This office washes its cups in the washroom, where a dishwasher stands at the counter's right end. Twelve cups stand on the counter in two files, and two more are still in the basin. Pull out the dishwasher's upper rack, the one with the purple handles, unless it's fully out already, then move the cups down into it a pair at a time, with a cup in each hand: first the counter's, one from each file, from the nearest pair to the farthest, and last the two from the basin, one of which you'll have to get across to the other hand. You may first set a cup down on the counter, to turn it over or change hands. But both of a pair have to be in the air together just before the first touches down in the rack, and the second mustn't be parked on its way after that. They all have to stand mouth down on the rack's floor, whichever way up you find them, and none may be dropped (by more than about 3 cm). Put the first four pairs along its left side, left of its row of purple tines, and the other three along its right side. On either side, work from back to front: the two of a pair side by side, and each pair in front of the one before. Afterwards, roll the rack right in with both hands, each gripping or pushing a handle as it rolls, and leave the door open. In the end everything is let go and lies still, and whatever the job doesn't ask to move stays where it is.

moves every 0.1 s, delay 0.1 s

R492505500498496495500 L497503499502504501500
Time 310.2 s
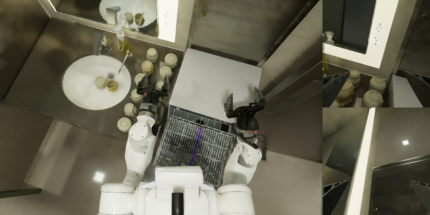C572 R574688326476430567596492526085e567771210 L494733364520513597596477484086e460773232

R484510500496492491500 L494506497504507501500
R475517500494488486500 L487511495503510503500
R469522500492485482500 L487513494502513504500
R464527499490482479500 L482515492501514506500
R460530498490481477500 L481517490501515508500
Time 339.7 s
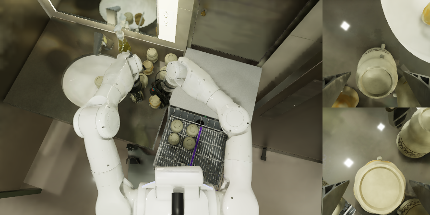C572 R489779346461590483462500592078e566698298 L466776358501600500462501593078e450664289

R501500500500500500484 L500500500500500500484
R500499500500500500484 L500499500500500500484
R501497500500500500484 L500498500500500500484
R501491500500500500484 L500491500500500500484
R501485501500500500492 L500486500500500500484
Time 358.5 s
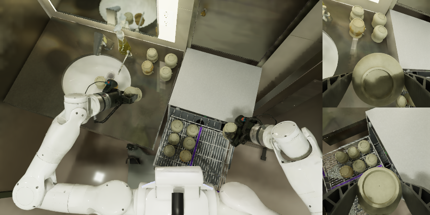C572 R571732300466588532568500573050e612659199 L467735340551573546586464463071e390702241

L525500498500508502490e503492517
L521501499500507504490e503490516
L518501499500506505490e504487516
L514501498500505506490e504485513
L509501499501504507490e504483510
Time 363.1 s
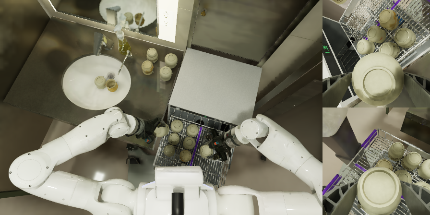C572 R548769277448582477465503594050e626673235 L497770303553585503421550465071e402673256

R488523479501484507490 L512517466504535510490
R489522479501484507490e499510521 L511518467504535511490e534479535
R490522479500485508490 L511518468505534511490
R491522479500485508490 L509518468504533512490
R492521479501485508490 L509518466503533512490
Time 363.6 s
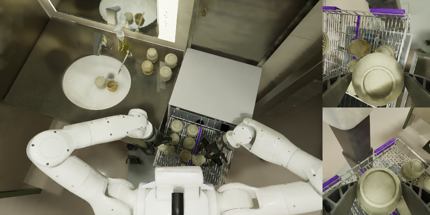C572 R542780267445575464440494580050e626679246 L502779287530594486408532523071e420664272

R492520480501486508490 L507519469504533512490
R492519481500486507490 L505519470504532512490
R493518482500487507490 L503519472503530512490
R493517483500487507490 L502519475503529511490
R495515485499489507490 L501518479503525509490
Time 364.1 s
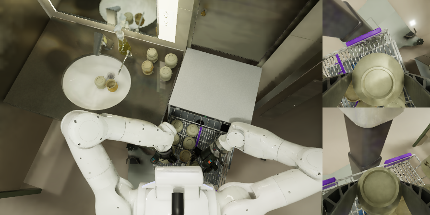C572 R538789258445568452424482562050e623684257 L504789273499599485431510572071e445661285

R495514487499490506490 L500517482503523508490
R497512490500492504490 L499514486503518507490e541503507
R497508492500493504490 L500511488502514506490e535503504
R498504496500496502490 L500506495501508503490
R500502500 L501502498
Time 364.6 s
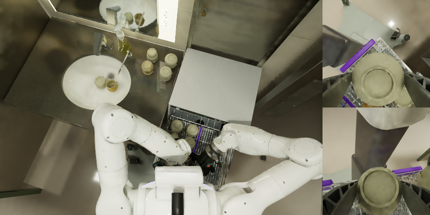C572 R536793253446564445418476552050e620688265 L503796267485599492454500589071e463662289

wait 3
L500500498
hold
hold
L500505500500500501490
L501511501499500502490
L501519502499499503490
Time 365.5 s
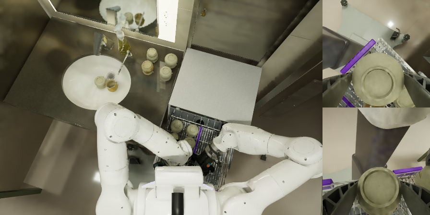C572 R536794253447564445418476552050e620688265 L504798267484598492454500589071e465665290

L501525503499499503490
L500527503
L500526502
L500520500
L499515500
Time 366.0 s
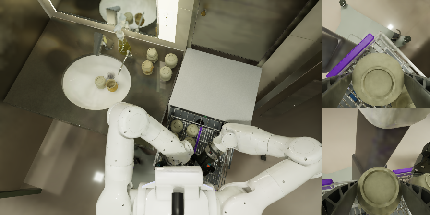C572 R536794253447564445418476552050e620688265 L504809267481598490454500589071e471673294

L500509501
L500506501
L500503501
hold
hold
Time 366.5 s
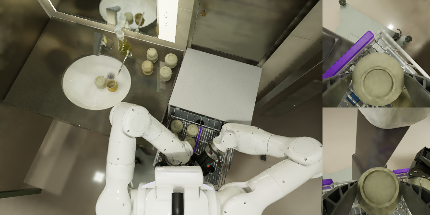C572 R536794253447564445418476552050e620688266 L504812268481598490453500588071e473676295

hold
R498500500 L500501500500500500514
R497500500500500499490 L500501500500500500511
R496501501499501498490 L500498500500500500507
R495500501499500497490 L500495501
R495500501499500496490 L501486501
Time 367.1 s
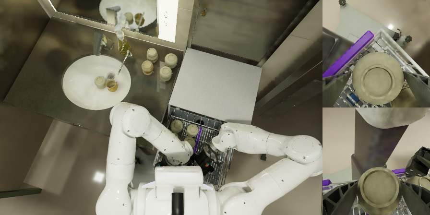C572 R534794254448565444418479553050e618688268 L504812268481598491453500588081e472674294

R494500502499500497490 L502479500
R493500501499500497490 L503470501
R493501502499500496490 L503464502
R493501502499500495490 L501463508501494500500
R492501502499500495490 L499465512500487499500
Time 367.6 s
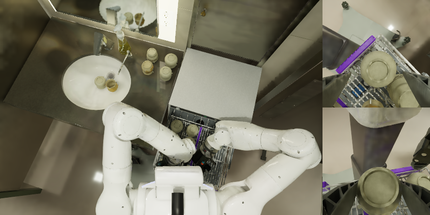C572 R531794255452567443417486553050e613686273 L505797269482598489450500587081e466665290

R492500502499500496490 L496468518500479498500
R493500502499500496490 L495470521500475497500
R493501502499500496490 L492473524500471497500
R493501502499500496490 L490475527499469497500
R494501502499500496490 L488478528499468496500
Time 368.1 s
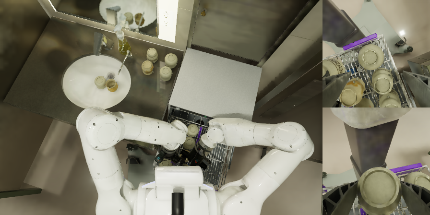C572 R527794256457569442416493554050e607684279 L503782279493598481417505555081e451654281

R494501502499500496490 L487481528499467496500e473487478
R494501502499500496490 L487484526499469497500e479489480
R495500502500500497490 L488486525499472497500
R496500502500500497490e496502503 L489490520499477497500
R497500501 L491492517500481498500
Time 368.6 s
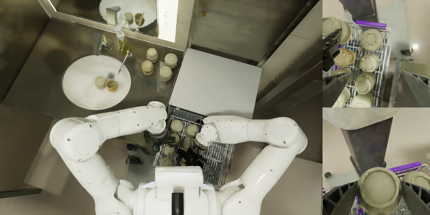C572 R524794257462571441416499554050e603684282 L497774291510597479401512507081e440650274

R498501500 L495496509500490499500
L498498504
hold
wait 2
R501506501
R501512501500500499490
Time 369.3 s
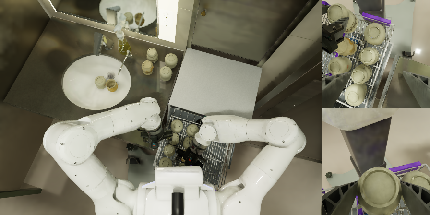C572 R524795257462571441416499554050e602685283 L496773293513597480401513498081e437649272

R502520500
R502526500501500499490
R502528500
R501527499
R501522499
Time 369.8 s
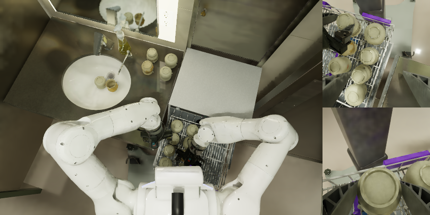C572 R524807258463572442416500554050e600691286 L496773293513597480401513498081e437649272

R501516499
R500509500
R500505500e502508500
R500502500e503506499
hold
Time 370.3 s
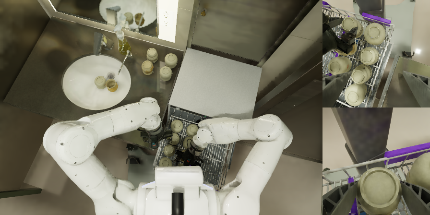C572 R524811257463572441416500553050e598696288 L496773293513597480401513498081e437649272

hold
hold
R501501500500500500514 L499500506499496500500
R501501500500500500511 L497499511499492499500
R501499500500500500507 L495498519499488498500
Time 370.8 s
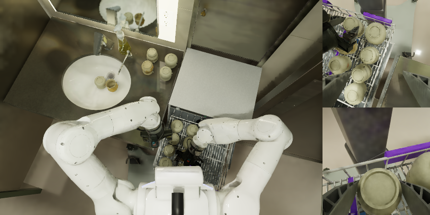C572 R525811257463572441416500554060e599696287 L496773295515597480401514493081e436650272

R501496501 L495497524498485497500
R502487503 L494497531498482496500
R503480505 L493497533498480496500
R505472509 L491496537498479496500
R506466511 L491496540498478496500
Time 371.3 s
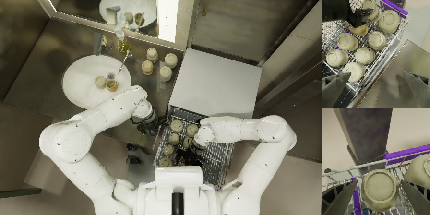C572 R526804259463572441416500554060e602691285 L493771310528595483410519462081e432653273

R501463524501505499500 L490496544497476495500
R497463534501511498500 L489496545497476495500
R493465548502518498500e519486481 L487496547497475495500
R491466557503522497500e519490481 L488495547497475495500
R487467564503526497500 L487496549497475494500
